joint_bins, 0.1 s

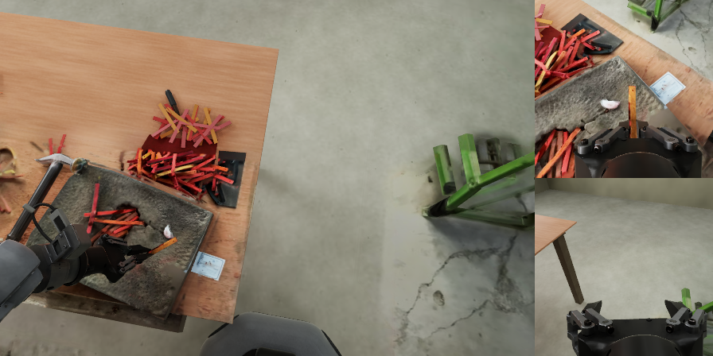R joints -132 51 108 122 51 -34 -54, 294 -448 247, 75 30 -59, 37 -93 0, 90. L joints 149 -29 -91 -129 -38 31 36, 256 315 77, 32 -40 -86, -74 -67 4, 10. Camera 161 41 876, 36 6 -93, 16 -99 0

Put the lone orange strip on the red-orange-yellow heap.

128 128 128 128 128 128 128 255 124 139 128 134 124 130 127 0
